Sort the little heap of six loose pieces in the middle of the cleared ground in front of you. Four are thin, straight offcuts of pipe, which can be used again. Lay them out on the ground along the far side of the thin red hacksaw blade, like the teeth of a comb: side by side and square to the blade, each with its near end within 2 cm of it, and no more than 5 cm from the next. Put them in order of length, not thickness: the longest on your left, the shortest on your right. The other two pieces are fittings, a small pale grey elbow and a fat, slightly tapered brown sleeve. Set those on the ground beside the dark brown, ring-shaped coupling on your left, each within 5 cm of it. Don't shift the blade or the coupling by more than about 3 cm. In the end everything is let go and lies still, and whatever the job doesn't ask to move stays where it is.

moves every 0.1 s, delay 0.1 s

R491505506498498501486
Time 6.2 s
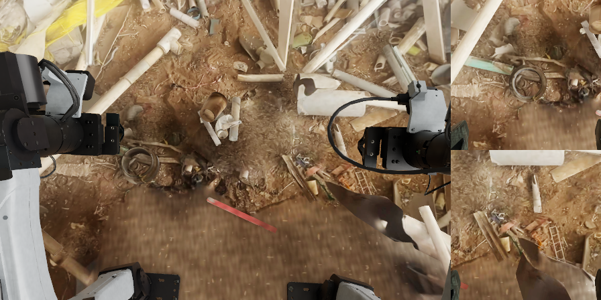C568 R576628304500589547600502496099 L439626311504587549600498495098

R482511511496495501486
R473517518494493502492
R469520522493493503500
R468520524493494503500
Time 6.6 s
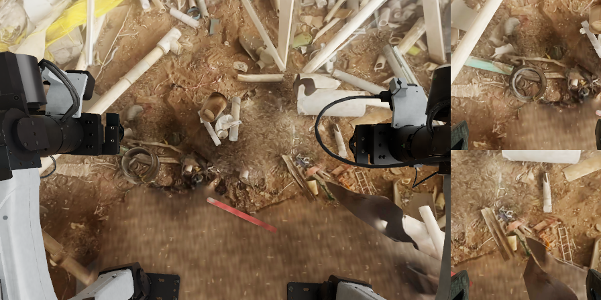C568 R570632307496591542600504502086 L439626311504587549600498495098

R478513518496497502500
R478511518497497502500
R476510520498497502500
R468513524497495503500
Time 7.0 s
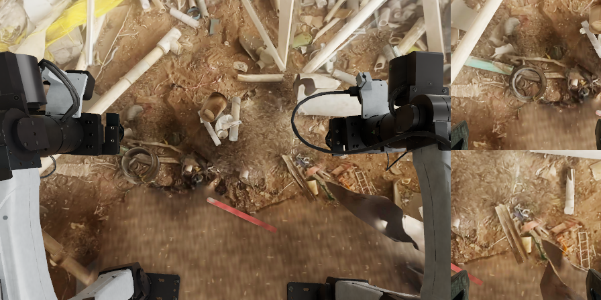C568 R562639313491594533599507508086 L439626311504587549600498495098

R476509520498496502500
R476509521499496503500
R473508522499495504500
R465511525498493505500
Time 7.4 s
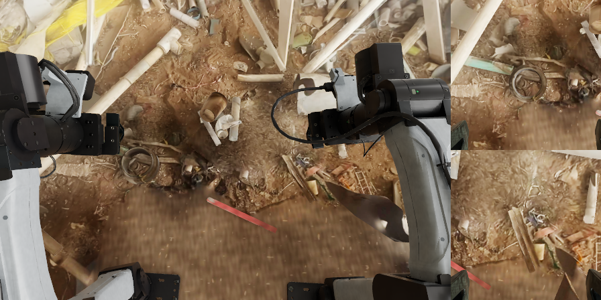C568 R554644319488595527599509514086 L439626311504587549600498495098

R472509520498495505500
R472510519498495505500
R470509520498495506500
R463511524497493506500
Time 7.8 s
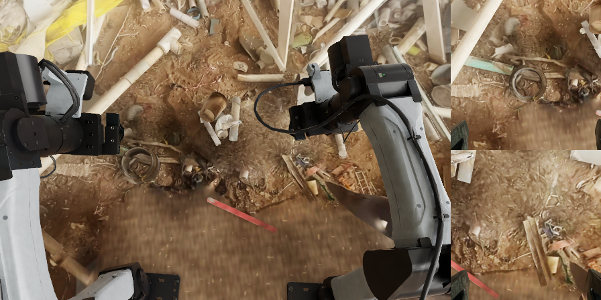C568 R546649325484596522597512519086 L439626311504587549600498495098

R470510518497494505500
R471511517497494506500
R470511517496494506500
R463513522496493507500
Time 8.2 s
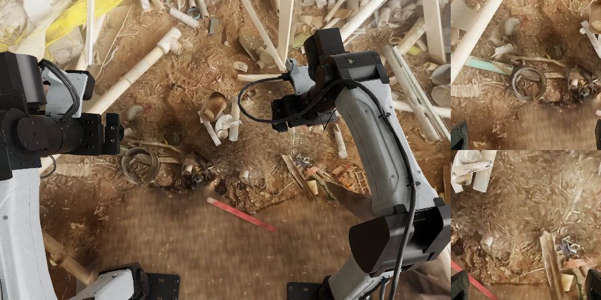C568 R538654331479596518596516525086 L439626311504587549600498495098

R470512514496494506500
R470514510494493506500
R470513512494493506500
R463515518495491507500
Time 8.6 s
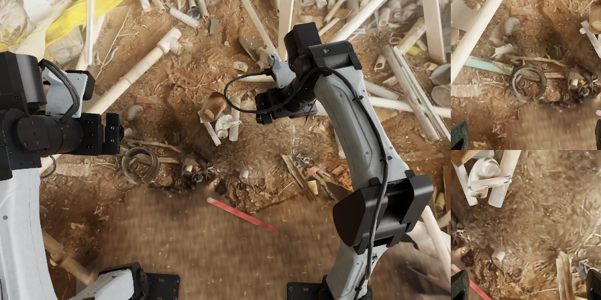C568 R529659338474596513593521530086 L439626311504587549600498495098

R471515509494492506500
R472519505493492506500
R473518505494492507500
R471518509496492507500
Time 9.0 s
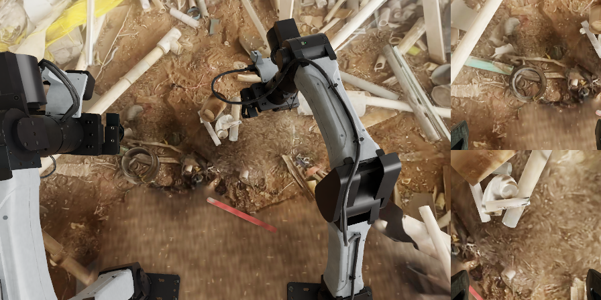C568 R521665344469595508590526534086 L439626311504587549600498495098

R474518505495492506500
R479517500495493505500
R485515498496494505500
R488514496496495504500
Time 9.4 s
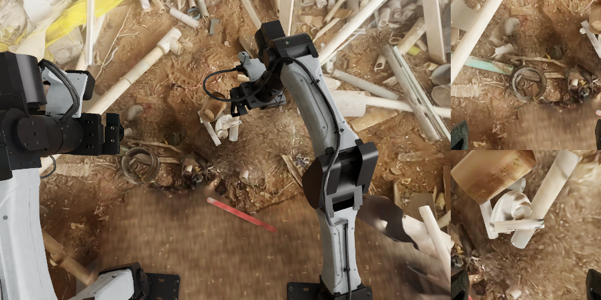C568 R515671348465594504587531538086 L439626311504587549600498495098

R489514497497496503500
R489516497496496503500
R489516497496496502500
R490516497496497502500
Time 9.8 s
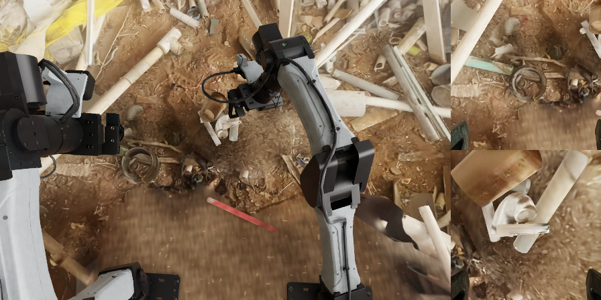C568 R513674348464593502586533540086 L439626311504587549600498495098

R491514497497497502500
R492511497498497502500
R493510497498497502500
R493508496498498502500
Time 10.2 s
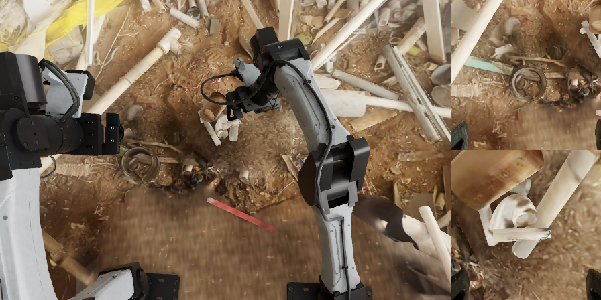C568 R512677348464593500585533540086 L439626311504587549600498495098

R493507496498498502500
R494506495498498502500
R494504495498498502500
R494503496498498502500
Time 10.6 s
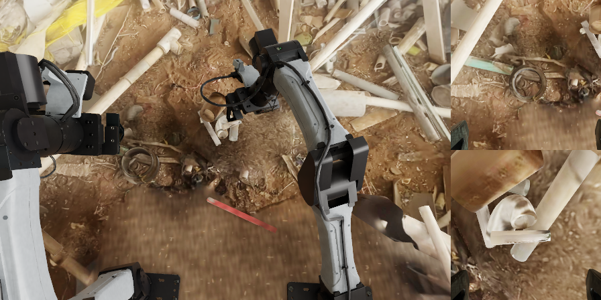C568 R512678348464593500585533540086 L439626311504587549600498495098

R494501496498498502500
R494501496498498502500
R494501496498498502500
R494501496498498502500
R494501496498498502500
R495501496498498502500
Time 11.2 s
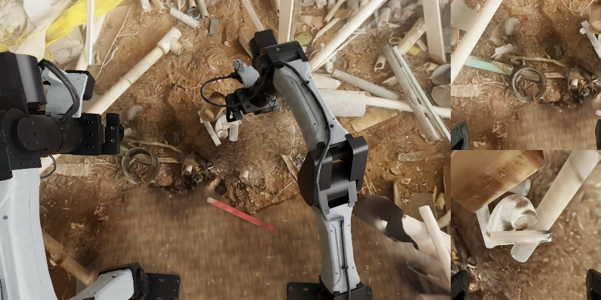C568 R512679348463593500585534540086 L439626311504587549600498495098

R497501497
R499501497
hold
hold
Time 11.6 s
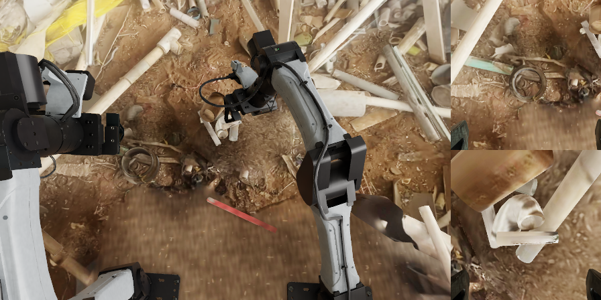C568 R511679347462592498584535541086 L439626311504587549600498495098

hold
R498507499
R496515499499499500500
R494521498
R492526499
R491524501
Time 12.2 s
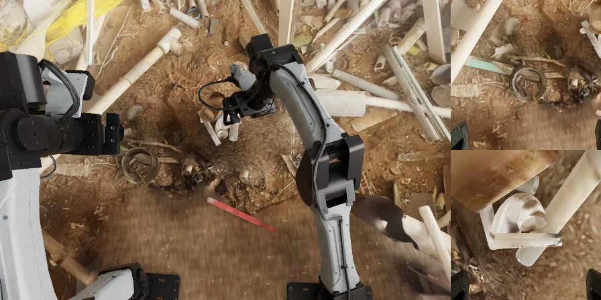C568 R510682346462592496584536541086 L439626311504587549600498495098

R490521504
R492519504
R494518503
R496516503501502500500
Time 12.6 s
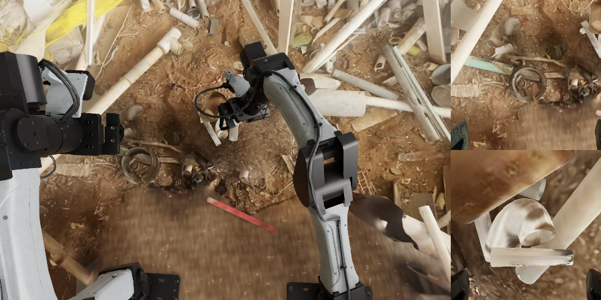C568 R507688346462592496583536543086 L439626311504587549600498495098

R496514503
R497512502
R497510502
R499508502
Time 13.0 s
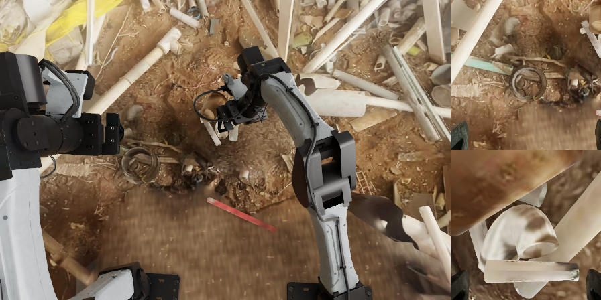C568 R506690346461592497583536543086 L439626311504587549600498495098

R500507501
R500507501
R501507500
R501506500500501500460
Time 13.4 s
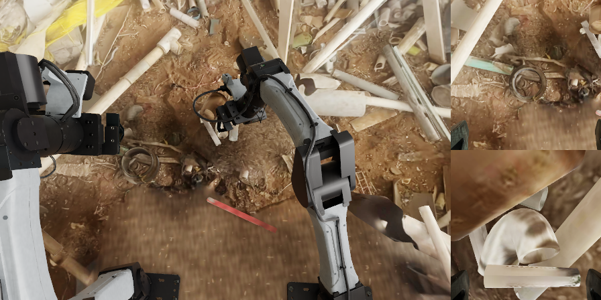C568 R505691347461592498583536543086 L439626311504587549600498495098

R501506500500501500460
R501505500500501500460 L507506507498501500485
R501504500500501500460 L514511514497503500485
R501497500500501500460 L521519522495504500491
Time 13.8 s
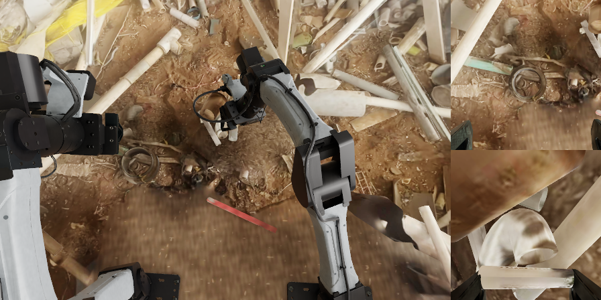C568 R505691347461592498583536543061 L442627312505588548600498492084

R501489500499501500460 L523523528494503500500
R501483500 L523525529494502500500
R504473493500500499490 L524525530495501500500
R507468485501499498490 L524524530495501500500
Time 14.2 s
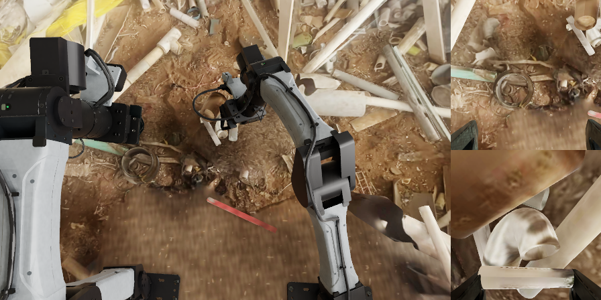C568 R505689347461592498583536543061 L450633319509591542599497486083

R511465477 L524524529495501500500
R515463468503494496490 L524524530495502500500
R518465464507490494490 L524521531496502500500
R519473462508487493490 L524517532498502500500
